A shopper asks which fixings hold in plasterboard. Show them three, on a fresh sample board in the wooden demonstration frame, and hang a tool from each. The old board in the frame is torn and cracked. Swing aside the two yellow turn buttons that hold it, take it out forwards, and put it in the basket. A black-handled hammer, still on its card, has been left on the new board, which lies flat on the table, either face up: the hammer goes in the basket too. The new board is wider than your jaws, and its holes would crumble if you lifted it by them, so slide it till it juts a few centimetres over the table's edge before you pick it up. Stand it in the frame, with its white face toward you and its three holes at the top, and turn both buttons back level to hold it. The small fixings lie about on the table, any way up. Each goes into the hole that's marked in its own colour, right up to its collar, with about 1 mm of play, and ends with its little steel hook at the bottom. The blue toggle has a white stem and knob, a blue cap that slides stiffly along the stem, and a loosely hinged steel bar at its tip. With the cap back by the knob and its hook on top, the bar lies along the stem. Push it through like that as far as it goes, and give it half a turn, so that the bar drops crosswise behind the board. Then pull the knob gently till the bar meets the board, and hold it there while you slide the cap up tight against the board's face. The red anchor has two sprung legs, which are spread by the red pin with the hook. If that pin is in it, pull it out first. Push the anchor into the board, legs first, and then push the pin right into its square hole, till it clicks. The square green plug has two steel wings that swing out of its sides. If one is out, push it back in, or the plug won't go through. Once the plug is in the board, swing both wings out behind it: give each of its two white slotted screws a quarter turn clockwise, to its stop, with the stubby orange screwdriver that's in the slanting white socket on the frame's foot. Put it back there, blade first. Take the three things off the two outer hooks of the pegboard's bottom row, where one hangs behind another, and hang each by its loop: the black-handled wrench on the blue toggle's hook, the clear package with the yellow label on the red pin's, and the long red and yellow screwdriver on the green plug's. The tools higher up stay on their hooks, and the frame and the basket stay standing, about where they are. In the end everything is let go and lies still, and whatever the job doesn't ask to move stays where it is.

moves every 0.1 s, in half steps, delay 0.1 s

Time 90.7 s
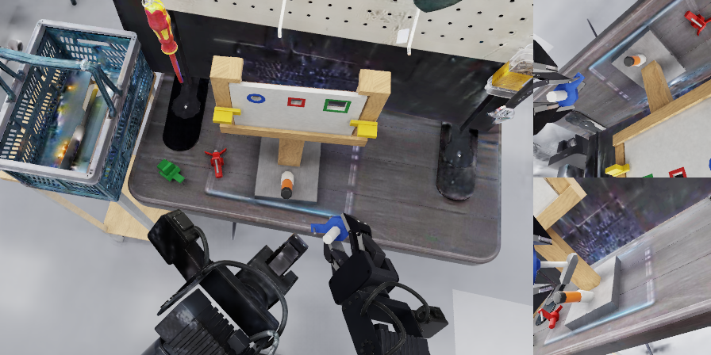C572 R527674288482548586446568451038e566641161 L508653275543572554559432544029e415640203

R475490497505502505490e507500507
R479494496e516500511
R484490499504500501490
R486490501
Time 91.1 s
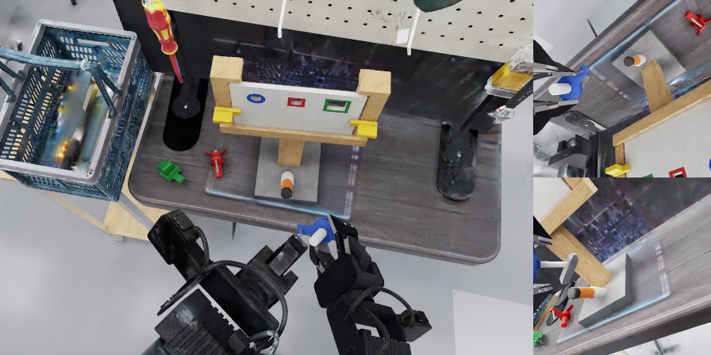C572 R523673287482546587443567452038e565642162 L508653275543572554559432544029e415640203

R485494497503500504490
R485494497e510500508
R487496497500502502490e515500511
R494492501
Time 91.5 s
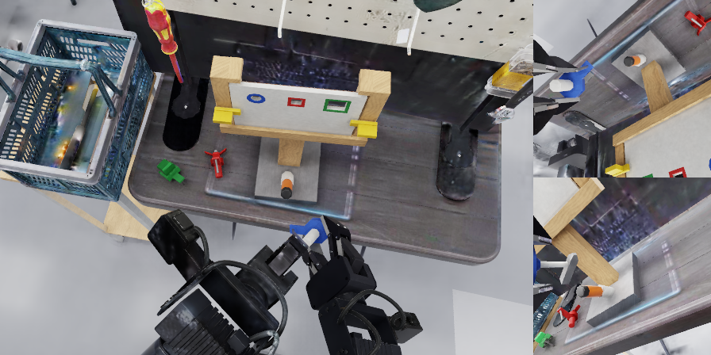C572 R520672287482544588441567454038e565642163 L508653275543572554559432544029e415640203

R496494501
hold
hold
hold
hold
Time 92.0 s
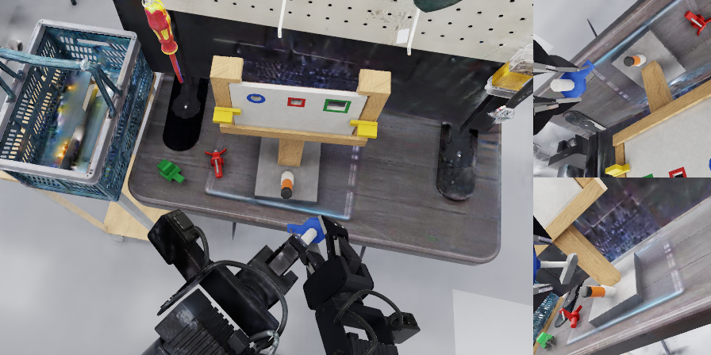C572 R519671287482544588441567455038e566642164 L508653275543572554559432544029e416640203

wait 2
L508516511
L516528517498500500500
L516532517
L513524516
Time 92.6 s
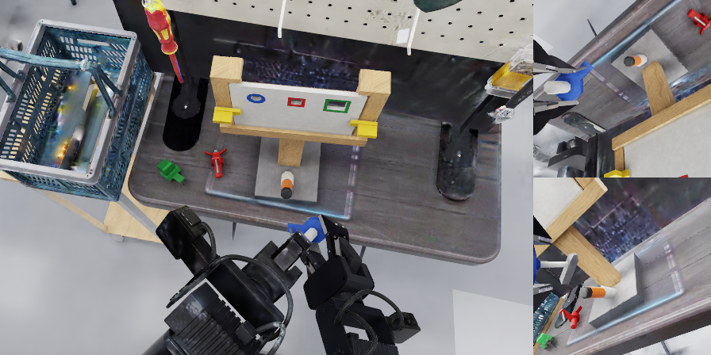C572 R519671287482543588441567455038e566642164 L510657277543573554559432545029e417641204

L511520512
L506512509
L506510507
L506510507
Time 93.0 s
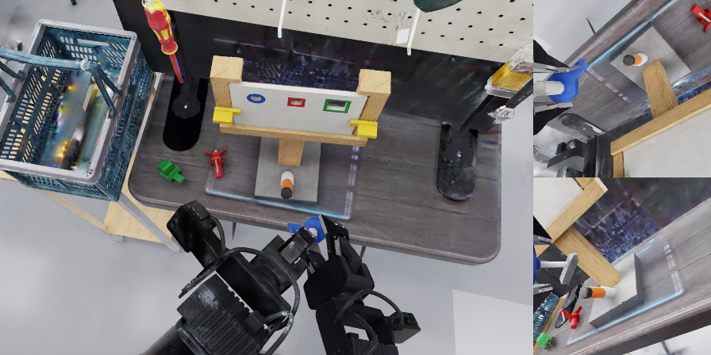C572 R519671287482543588441567455038e566642164 L512660280543573553559433545029e419641205

L506512507
L507512507
L507512507
L505508505
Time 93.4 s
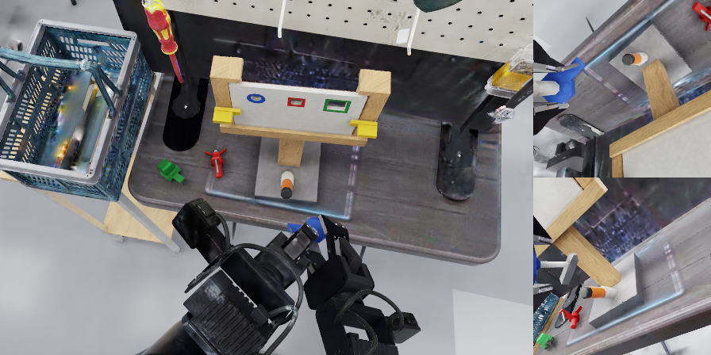C572 R519671287482543588441567455038e566642164 L513662281543573554559433545029e420642206

L503506504
hold
L500502500498500498477
L500502500498500498477
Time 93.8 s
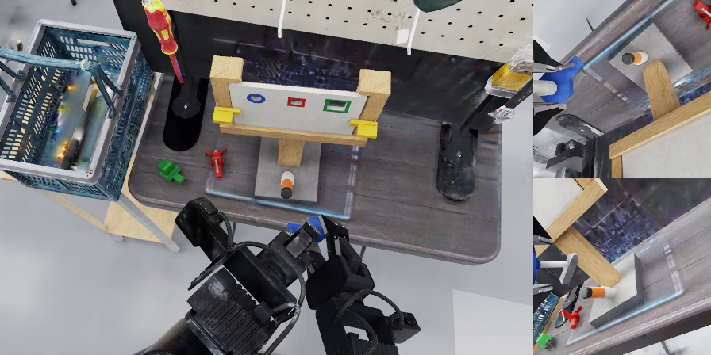C572 R519671287482543588441567455038e566642164 L513663282543573554559433545029e421642206

L498500502500500500487
L498500500500500502493
L498502500500500502493
L498502500500500500492
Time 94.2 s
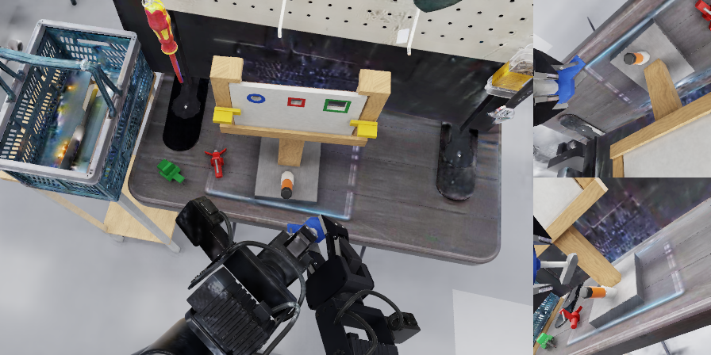C572 R519671287482543588441567455038e566642164 L514663281543573553559433545015e421642206

hold
hold
hold
hold
R500500500500500500515
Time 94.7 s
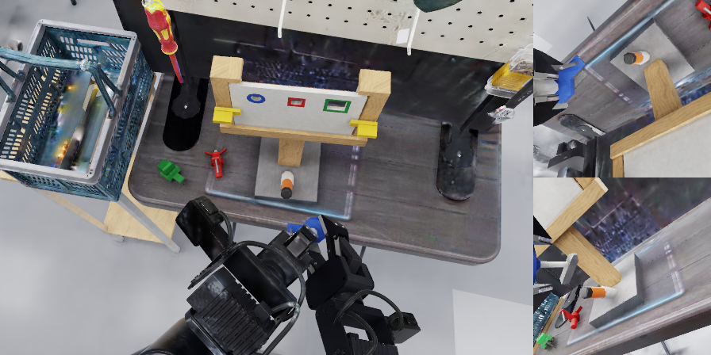C572 R519671287482543588441567455038e566642164 L514663281543573553559433545015e421642206

R500500500500500500515
R500500500500500500511
hold
R500500500
